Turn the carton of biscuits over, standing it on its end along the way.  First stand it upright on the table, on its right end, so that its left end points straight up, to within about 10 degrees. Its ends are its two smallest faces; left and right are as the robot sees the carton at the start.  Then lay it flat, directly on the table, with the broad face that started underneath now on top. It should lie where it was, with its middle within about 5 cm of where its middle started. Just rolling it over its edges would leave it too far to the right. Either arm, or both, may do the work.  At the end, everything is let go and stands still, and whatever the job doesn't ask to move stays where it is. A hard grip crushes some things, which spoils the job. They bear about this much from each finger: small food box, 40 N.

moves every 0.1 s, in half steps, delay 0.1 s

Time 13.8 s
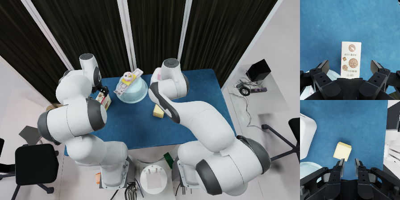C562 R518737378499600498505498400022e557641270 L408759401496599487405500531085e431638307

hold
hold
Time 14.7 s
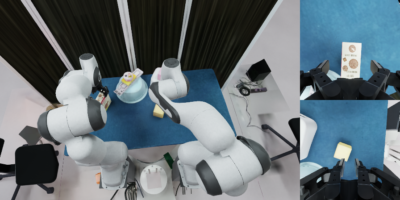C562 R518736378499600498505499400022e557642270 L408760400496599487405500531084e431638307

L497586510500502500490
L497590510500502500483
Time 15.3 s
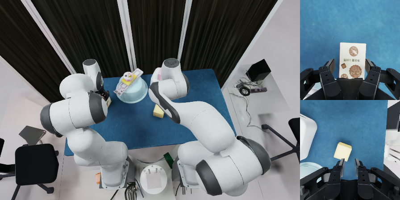C562 R518736378499600498505499400022e557642270 L408771400496599486405500532062e430639314

L495518513502500500480
L495516513502500500483
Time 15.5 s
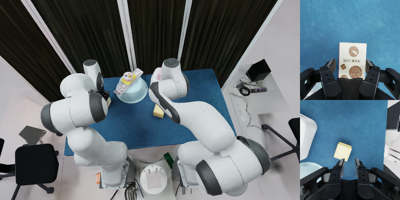C562 R518736378499600498505499400022e557642270 L408772400495599486405500532052e430639315

L497516512
L497516512
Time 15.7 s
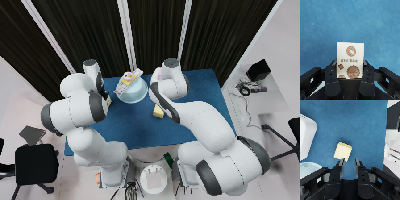C562 R518736378499600498505499400022e557642270 L407772400495599486405500532042e430639315

L497516512
L499516510
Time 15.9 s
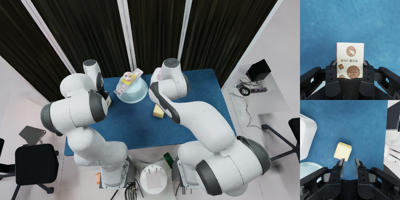C562 R518736378499600498505499400022e557642270 L407772400495599486405500532042e430639315

L499516510
L499516508
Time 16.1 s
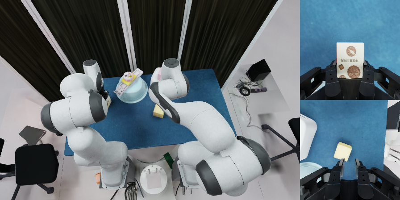C562 R518736378499600498505499400022e557642270 L407772401495599487405500532042e430639315

L499516508
L499516508
L499504508503502506500
L497492508505502511500
L497486506511504527500
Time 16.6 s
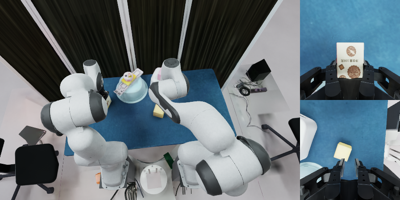C562 R518736378499600498505499400022e557642270 L407772401495599487405500532042e430639315

L498480502517506540500
L501484494522506552500
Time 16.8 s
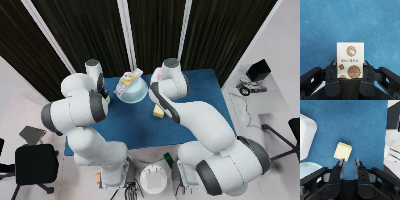C562 R518736378499600498505499400022e557642270 L406772402487599489406491533042e430639315

L504486485527508557500
L502494480529508559500
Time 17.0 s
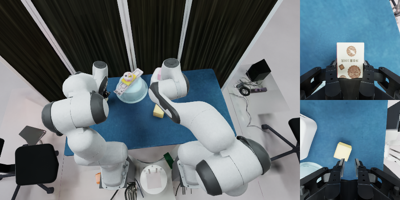C562 R518736378499600498505499400022e557642270 L405772404472596495410475535042e431639314

L497498478529508559500
L492508481529508559500
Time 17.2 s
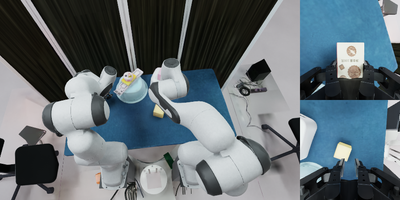C562 R518736378499600498505499400022e557642270 L406772403456590503416458535042e432639313

L484514484529506561500
L476522487527504559500
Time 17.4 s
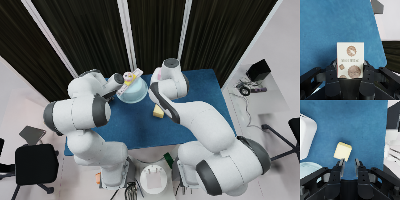C562 R518736378499600498505499400022e557642270 L406774402444582512425443533042e433639314

L475530495525504557500
L478532503520504548500
